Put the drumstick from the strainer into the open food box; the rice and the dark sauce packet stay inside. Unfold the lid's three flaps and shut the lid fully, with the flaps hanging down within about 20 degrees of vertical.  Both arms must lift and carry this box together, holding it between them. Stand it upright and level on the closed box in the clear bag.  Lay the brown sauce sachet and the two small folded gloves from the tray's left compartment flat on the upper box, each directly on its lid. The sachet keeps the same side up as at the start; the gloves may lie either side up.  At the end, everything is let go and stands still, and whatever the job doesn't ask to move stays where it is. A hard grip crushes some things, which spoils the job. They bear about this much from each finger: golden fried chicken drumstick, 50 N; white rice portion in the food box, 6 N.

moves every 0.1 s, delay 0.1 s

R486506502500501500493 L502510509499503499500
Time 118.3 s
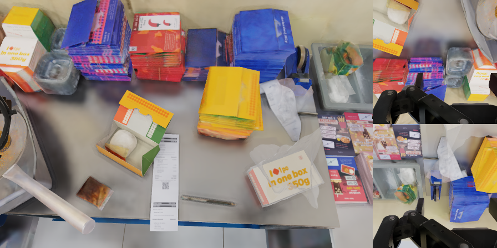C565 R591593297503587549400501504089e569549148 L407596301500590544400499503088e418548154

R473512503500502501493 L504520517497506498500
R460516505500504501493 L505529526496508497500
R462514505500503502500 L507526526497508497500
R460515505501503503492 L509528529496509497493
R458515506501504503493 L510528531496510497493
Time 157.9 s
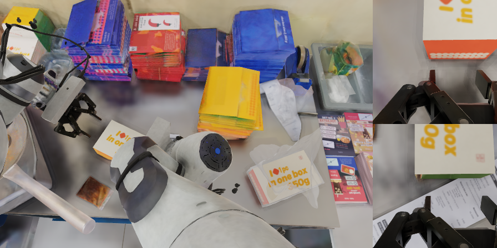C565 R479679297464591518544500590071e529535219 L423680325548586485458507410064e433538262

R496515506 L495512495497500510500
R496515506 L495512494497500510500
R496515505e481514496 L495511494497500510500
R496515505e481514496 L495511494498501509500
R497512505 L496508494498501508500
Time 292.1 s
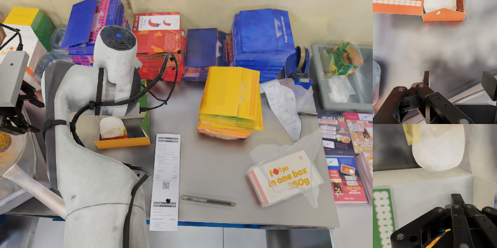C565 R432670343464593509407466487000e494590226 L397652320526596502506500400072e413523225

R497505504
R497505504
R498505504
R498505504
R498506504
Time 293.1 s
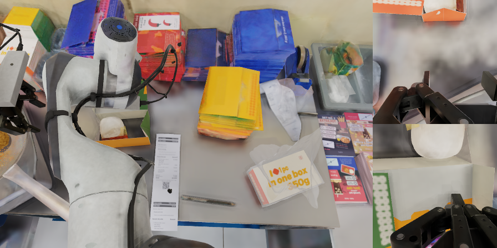C565 R431668347464593510407465486000e495590230 L397652320526596502506500400072e413523225

R498509500
R498509499
R498508499
R499508500
R500506501
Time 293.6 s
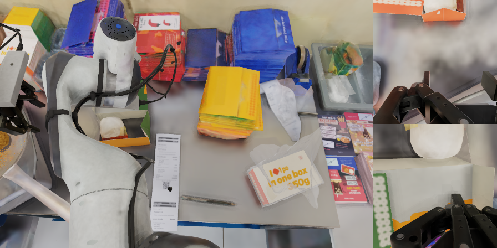C565 R431669347464593508407466487000e495591230 L397652320526596502506500400072e413523225

R500503501
hold
hold
hold
hold
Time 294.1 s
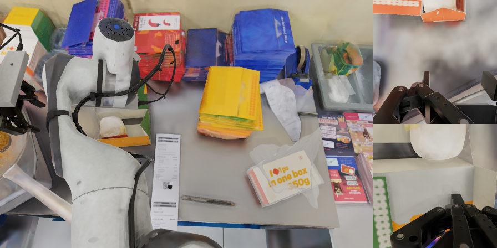C565 R431670348465593508407466487000e495592231 L397652320526596502506500400072e413523225

hold
R501499501
R501499502
R500499503
R500499504
R500499504
R500499504
R500498504
R500498504
R500498503
R500499502
hold
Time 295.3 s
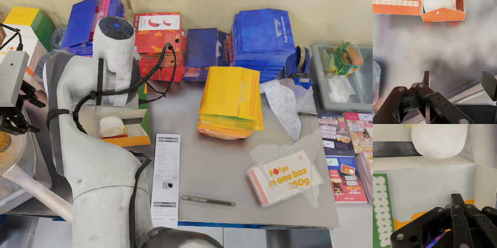C565 R431670349466594508407467487000e495592232 L397652320526596502506500400072e413523225

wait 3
R499498499
R499497499
R499496499
R499495498
R500492495
R500488493
R501486490
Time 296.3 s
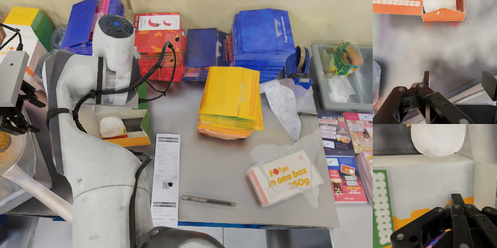C565 R431669349466593508407467487000e495592232 L397652320526596502506500400072e413523225

R501484487
R502487487
R504490488
R506493489
R507495490
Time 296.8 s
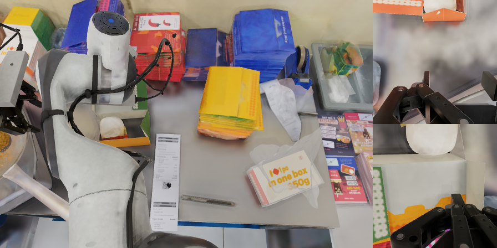C565 R430666348466593509407467486000e495592231 L397652320526596502506500400072e413523225

R507495491
R507495491
R506494491
R505495493
R503495495
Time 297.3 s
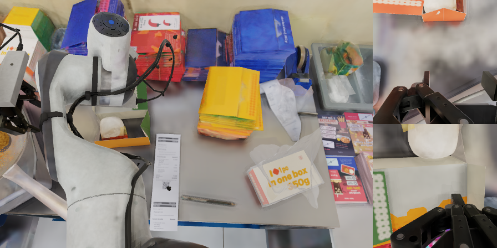C565 R431666347466594509406467487000e495591229 L397652320526596502506500400072e413523225

R502498498
hold
R499502501
R498503501
R498502502
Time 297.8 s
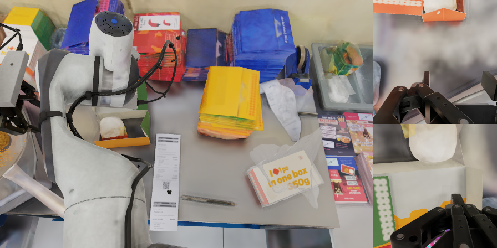C565 R432664345465593508407466488000e495589228 L397652320526596502506500400072e413523225

R498501503
R498499503
R499499504
R498499504
R498499503
R498499503
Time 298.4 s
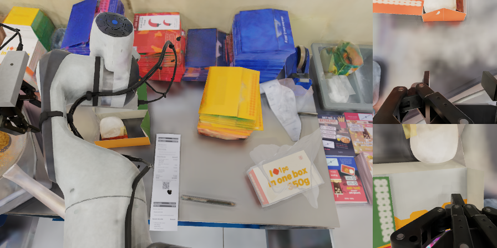C565 R432665345465593508407467487000e495589228 L397652320526596502506500400072e413523225

R497499502
R497500501
R498500501
hold
hold
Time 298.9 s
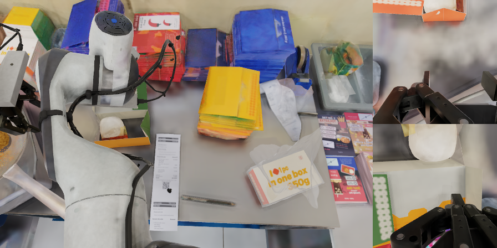C565 R431664346465593508407466487000e495589228 L397652320526596502506500400072e413523225

hold
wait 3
R506498490502502501500 L505504514505500496482
R511495480505504503500 L510507528510501491482
R512495477505504503500 L508508529510501492484
R516494468506506505500 L507513536512501492482
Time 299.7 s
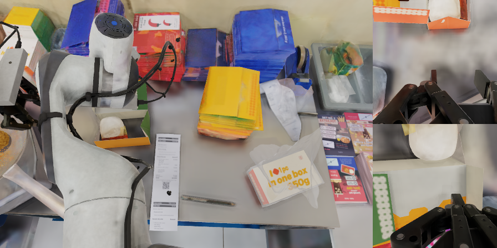C565 R432664345465593511407467487000e495589226 L399651323533594506506505400055e413523227

R518492463507506507500 L507515541513500491483
R518491469506505507500 L506513536511500493484
R519494468507505508500 L506514538512500493482
R519496468508506509500 L509513542513500491482
R517498475507505508500 L508510535511500492484
